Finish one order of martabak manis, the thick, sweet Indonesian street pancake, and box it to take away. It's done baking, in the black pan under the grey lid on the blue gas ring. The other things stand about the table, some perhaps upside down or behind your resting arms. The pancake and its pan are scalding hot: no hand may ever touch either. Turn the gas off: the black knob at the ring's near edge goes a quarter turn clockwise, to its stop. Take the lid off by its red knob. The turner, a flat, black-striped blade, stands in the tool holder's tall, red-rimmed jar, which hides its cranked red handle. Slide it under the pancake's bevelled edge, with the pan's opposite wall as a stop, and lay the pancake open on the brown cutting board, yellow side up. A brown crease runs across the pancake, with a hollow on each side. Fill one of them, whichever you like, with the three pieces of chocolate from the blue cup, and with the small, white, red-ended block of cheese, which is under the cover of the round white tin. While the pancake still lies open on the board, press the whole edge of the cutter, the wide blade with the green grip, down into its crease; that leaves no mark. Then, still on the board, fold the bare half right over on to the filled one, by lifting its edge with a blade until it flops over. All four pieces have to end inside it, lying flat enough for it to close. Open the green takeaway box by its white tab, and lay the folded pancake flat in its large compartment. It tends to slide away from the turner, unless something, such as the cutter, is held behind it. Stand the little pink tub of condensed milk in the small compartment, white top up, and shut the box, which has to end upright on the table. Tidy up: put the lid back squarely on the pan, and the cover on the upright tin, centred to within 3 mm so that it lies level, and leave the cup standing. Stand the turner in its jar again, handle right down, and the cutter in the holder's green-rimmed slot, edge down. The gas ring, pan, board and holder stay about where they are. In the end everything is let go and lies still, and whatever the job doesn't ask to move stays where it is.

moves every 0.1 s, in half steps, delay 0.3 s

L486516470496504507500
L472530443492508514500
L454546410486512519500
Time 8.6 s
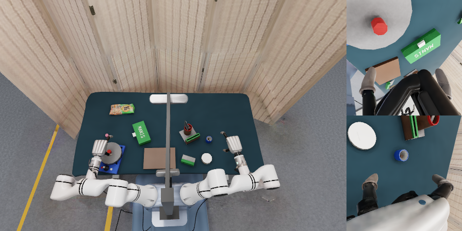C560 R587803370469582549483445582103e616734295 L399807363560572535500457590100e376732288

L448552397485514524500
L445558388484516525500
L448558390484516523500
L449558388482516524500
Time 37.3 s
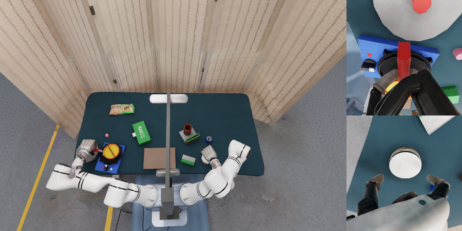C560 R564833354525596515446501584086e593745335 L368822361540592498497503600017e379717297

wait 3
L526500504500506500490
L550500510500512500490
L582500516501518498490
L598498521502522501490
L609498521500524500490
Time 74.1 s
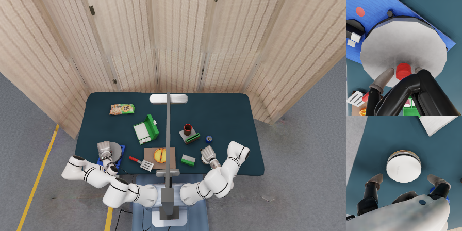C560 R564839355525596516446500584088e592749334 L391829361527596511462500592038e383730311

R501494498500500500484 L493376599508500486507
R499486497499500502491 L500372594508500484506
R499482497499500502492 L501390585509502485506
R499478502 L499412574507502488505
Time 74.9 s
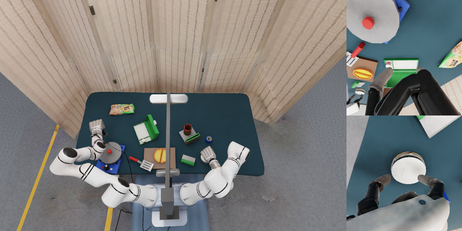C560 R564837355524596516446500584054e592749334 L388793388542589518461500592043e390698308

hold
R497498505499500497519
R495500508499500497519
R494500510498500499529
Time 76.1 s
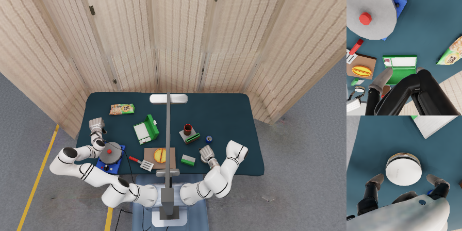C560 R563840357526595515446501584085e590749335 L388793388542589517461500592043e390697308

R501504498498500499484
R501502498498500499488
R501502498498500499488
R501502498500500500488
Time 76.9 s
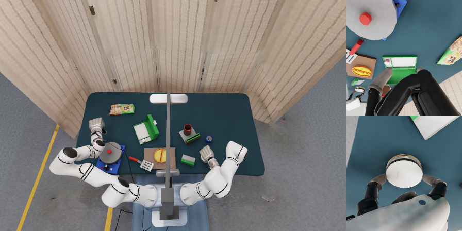C560 R563841357526596515446502584071e590749335 L388793388542589517461500592043e390697308

R500486500
R502496501
hold
hold
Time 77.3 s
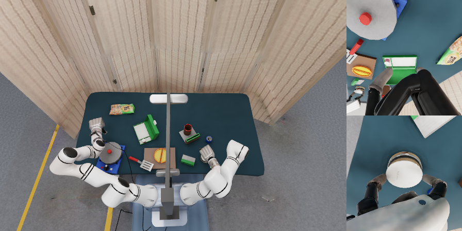C560 R563837357526596515446502584071e591747335 L388793388542589517461500592043e390697308

R538500507
R578500515
R618502522
R631506525
R592528515
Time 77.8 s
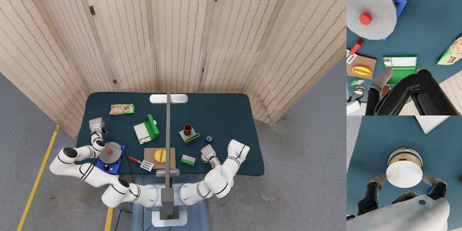C560 R570837358525596515446501584071e594744334 L388793388542589517461500592043e390697308

R543550503
R503546495
R500526496
R498512499
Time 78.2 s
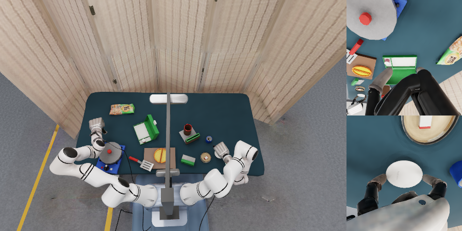C560 R588842362526595515446501584071e598740331 L388793388542589517461500592043e390697308

R499506497
hold
hold
hold
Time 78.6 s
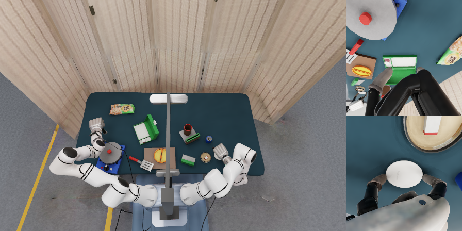C560 R588845362526595515445501584071e598744329 L388793388542589517461500592043e390697308

R501502498500500500527
R500502500500500500527
R500500500500500500514
R498500499500500500505
hold
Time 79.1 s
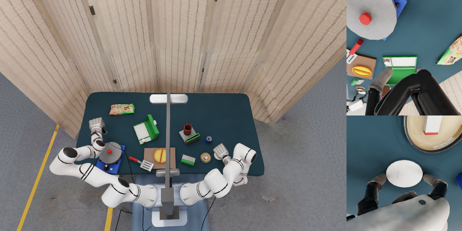C560 R588845362526595515446501584086e598745329 L388793388542589517461500592043e390697308

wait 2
R498476499
R497454501
R472456499497500508479
R444470491492500516479
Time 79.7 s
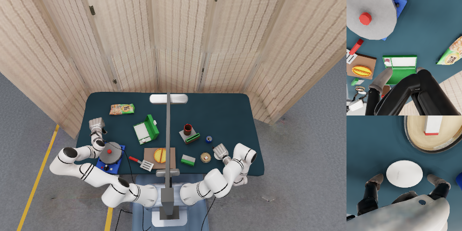C560 R588844361526596514446502584087e598743330 L388793388542589517461500592043e390697308

R447484491493498515491
R452492494493498512477
R450498490492500514476
R452498494494500513491
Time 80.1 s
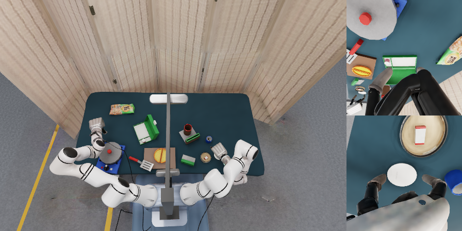C560 R580837360518598511446500584071e598737332 L388793388542589517461500592043e390697308

R468500494495500508500
R473500495495500508481
R474500496496500507481
R477500495497498505494
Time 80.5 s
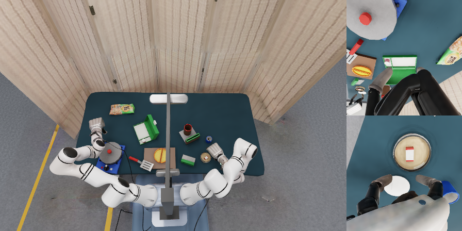C560 R571837358510599506446500584046e597736333 L388793388542589517461500592043e390697308

R480500497497498505500
R483500497
R483500497500500504500
R483500497499500506500
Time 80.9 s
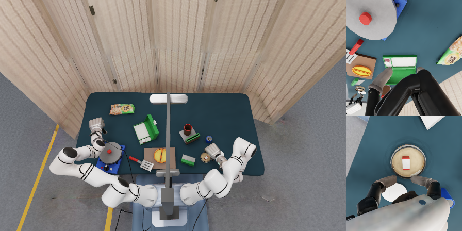C560 R567837357506600504446500584027e596736334 L388793388542589517461500592043e390697308

R485500498
R489500498
R494500499
hold
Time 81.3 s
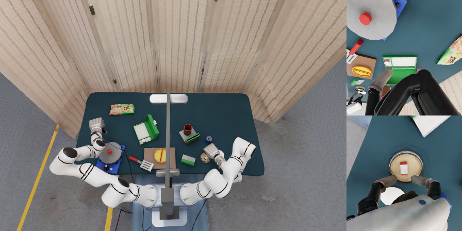C560 R564837357503600503446499584027e596737334 L388793388542589517461500592043e390697308

hold
R499510502
R499522502
R501528498
R502526497
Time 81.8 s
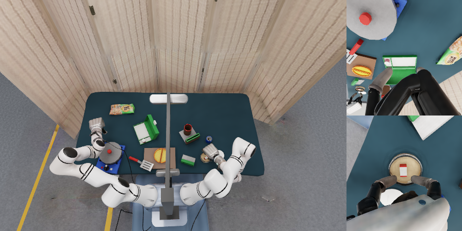C560 R564838357503600503446499584027e596738334 L388793388542589517461500592043e390697308

R501522498
R499518497
R499514497
R499514497497500501493
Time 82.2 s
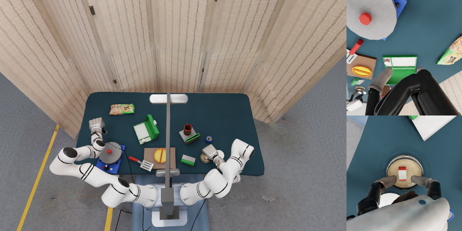C560 R564842357503600503446499584027e595741334 L388793388542589517461500592043e390697308

R499514497497502501493
R499512497500500500490
R499510497500500500494
R500506496500500500484
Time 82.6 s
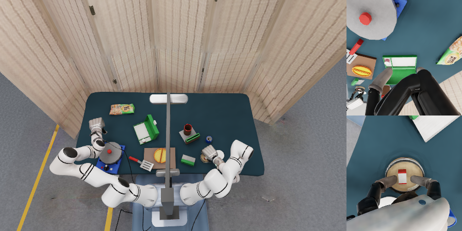C560 R563845357503600502446499584022e595744333 L388793388542589517461500592043e390697308

R500504496498500499487
R500504496498500499489
R500504496498500499489
R502504497497500501489
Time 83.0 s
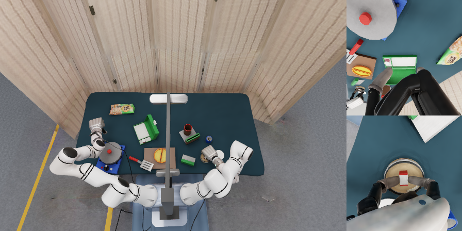C560 R563846357502600503446498584015e595745333 L388793388542589517461500592044e390697308

R500504496
R500504496
R502504497
R502504497
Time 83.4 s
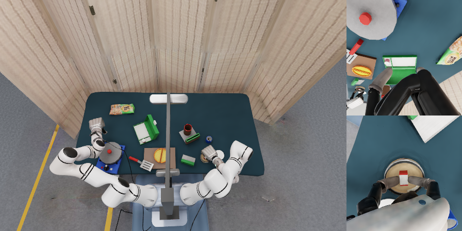C560 R563846357502600503447498584015e595745333 L388793388542589517461500592044e390697308

R502504497
R502504497
R500504496
R502504497
R502484497
R500466496
R470458503501490498490
R437460506503482499490
R395474510501472503490
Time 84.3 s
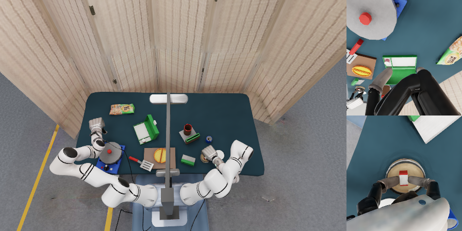C560 R563843356502600502447500584015e594742334 L388793388542589517461500592044e390697308

R369488513499466502490
R356492512499462502490
R355492509499462502490
R355490509500464500490
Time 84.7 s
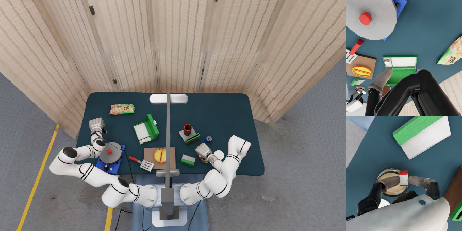C560 R544837358502600503432499573015e587737340 L388793388542589517461500592044e390697308

R355488506500464500490
R356488507500462500490
R358490508500462500490
R376492506500468500490
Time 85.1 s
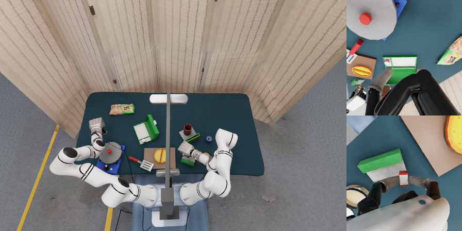C560 R514835360501600503415499553015e570734348 L388793388542589517461500592044e390697308

R399494503498472499490
R447498502498484499490
R483500501501494498490
R502504497
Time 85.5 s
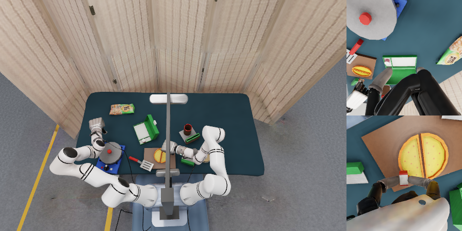C560 R489833362500600503406499533015e556730351 L388793388542589517461500592044e390697308

hold
hold
hold
hold
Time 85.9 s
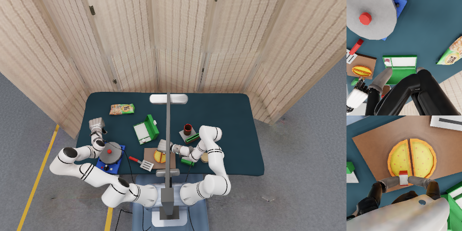C560 R487833362500600503405499530015e553729352 L388793388542589517461500592044e390697308

R500508500
R500516500
R503518499
R503516499
R500514500
R498514499
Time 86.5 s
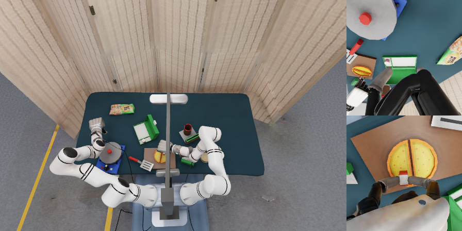C560 R487836362501600503405500530014e552731352 L388793388542589517461500592044e390697308

R501514498
R501508498
hold
hold
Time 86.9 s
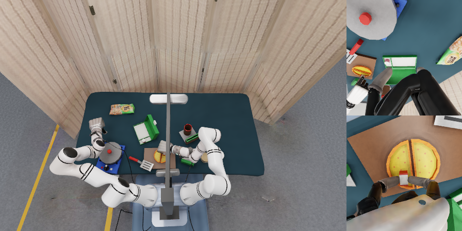C560 R487838362501600503405500530014e552733351 L388793388542589517461500592044e390697308

hold
R499500502500500500514
R499500502500500500512
R500500500500500500509
hold
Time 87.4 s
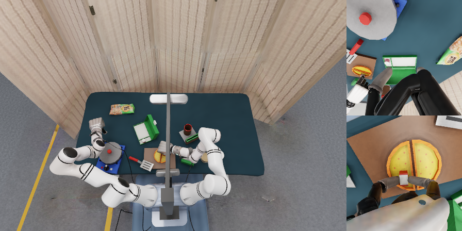C560 R487839362501600503405500530014e552734351 L388793388542589517461500592044e390697308

hold
hold
R501478498
R503456499
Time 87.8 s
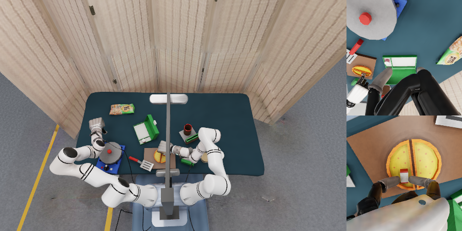C560 R487839362501600503405500530016e552733351 L388793388542589517461500592044e390697308

R542462505503510499511
R583478507507518497511
R620500504506524494516
R630506507507526493513
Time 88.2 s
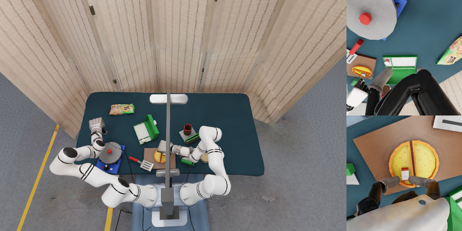C560 R490832361500600504405499531019e556730351 L388793388542589517461500592044e390697308

R635512506507528493517
R633510505509528494514
R634510503507526493517
R634508501507526493514
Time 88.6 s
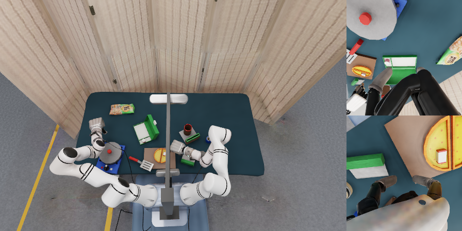C560 R515834362507599508412502548036e569730349 L388793388542589517461500592044e390697308

R634506501509526494517
R635504499509526494514
R635504499507526493518
R634506501507526493514
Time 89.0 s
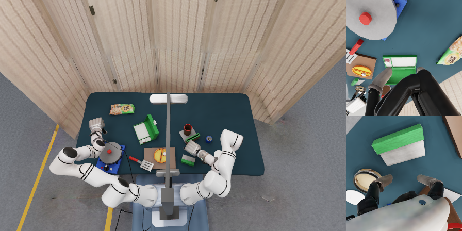C560 R542836362513598512422503563055e584733343 L388793388542589517461500592044e390697308

R634508501507526493518
R635508499507526493513
R614506498507522493514
R597504499507518493510
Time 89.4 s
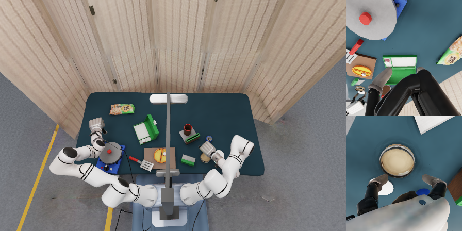C560 R569837362520597513436503577074e595735335 L388793388542589517461500592044e390697308

R551502501504510498506
R519498500
hold
hold
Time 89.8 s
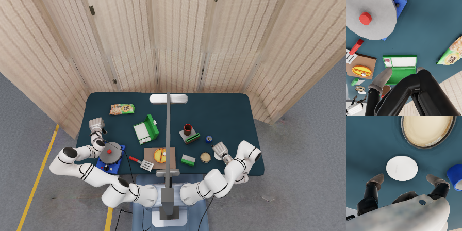C560 R588838362526596514446502584085e601736329 L388793388542589517461500592044e390697308

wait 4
R500514500
R500524500
R498526499
R500520500
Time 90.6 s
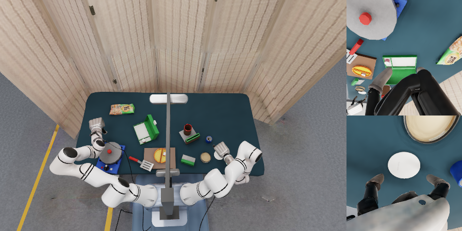C560 R588839362526596515446501584085e602737328 L388793388542589517461500592044e390697308

R500518500
R501514498
R499514497
R500516500
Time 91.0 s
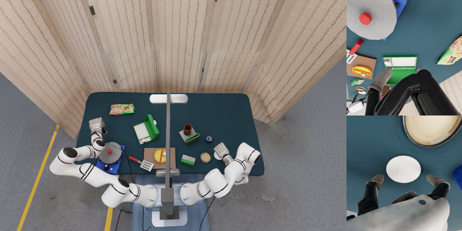C560 R588842362525596515446501584085e601741327 L388793388542589517461500592044e390697308

R500518500
R501510498498500499467
R499504497498500499467
R500502500500500500486
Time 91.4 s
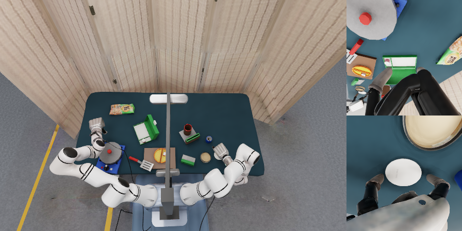C560 R588845362525596515446501584085e601743327 L388793388542589517461500592044e390697308

R502502501500500500487
R500502500500500500487
R498502499500500500487
hold
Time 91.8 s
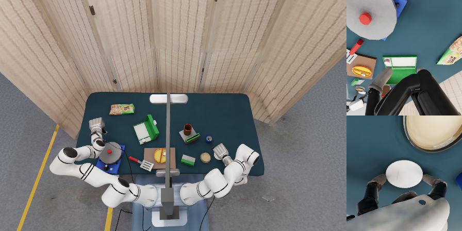C560 R588846362525596514446502584072e601743327 L388793388542589517461500592044e390697308

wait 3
R500482500
R498464499
R458448495
R419444487
R382466481
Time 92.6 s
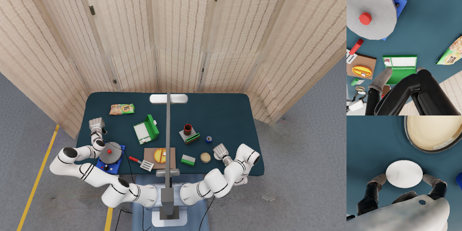C560 R588843361525596514446502584072e601742328 L388793388542589517461500592044e390697308

R373488480
R412512483
R467522496
R503516502
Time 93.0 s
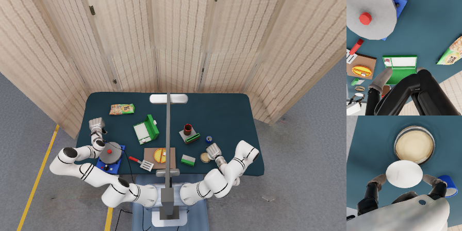C560 R567836357527595515445502584072e599741330 L388793388542589517461500592044e390697308

R500506500
hold
hold
hold
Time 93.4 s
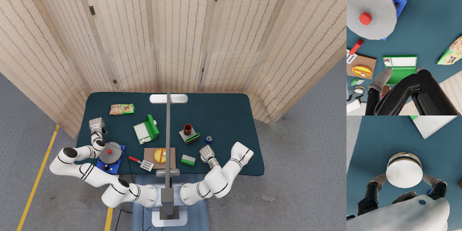C560 R562839357525596514446502584072e596747331 L388793388542589517461500592044e390697308

hold
R502504501
R502510501
R502512501
R500512500
R500506500
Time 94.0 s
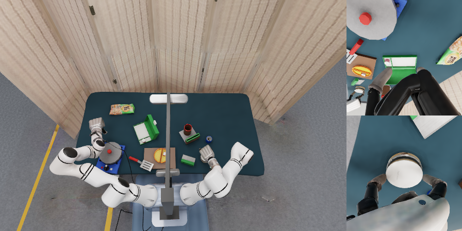C560 R563840357526596515446501584072e596748331 L388793388542589517461500592044e390697308

hold
hold
hold
R499500497500500500527
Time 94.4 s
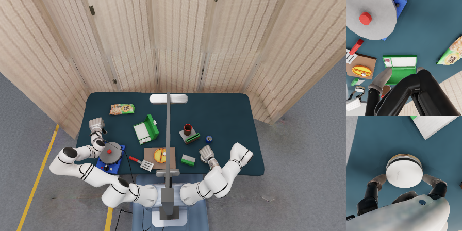C560 R563841357525596515446502584072e596749330 L388793388542589517461500592044e390697308

R499500497500500500527
R500500500500500500515
hold
hold
hold
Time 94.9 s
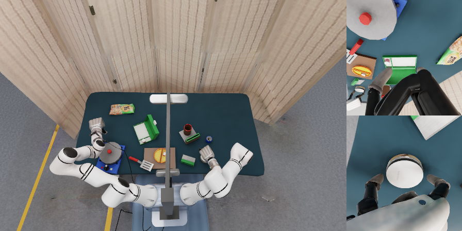C560 R563841357525596514446502584087e596748330 L388793388542589517461500592044e390697308

hold
R502484501
R503468502
R511460524496508514500
R519460542492514528500
R531468564490520539495
R530480573486524550495
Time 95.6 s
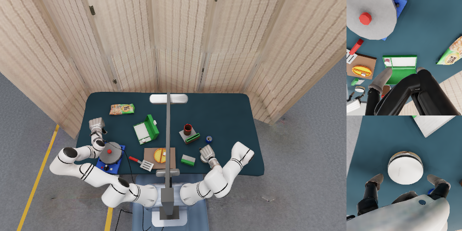C560 R563837358520597511449501586087e597742331 L388793388542589517461500592044e390697308

R538488580484526552494
R540494579484526552494
R541500577484526552492
R541502575483526551495
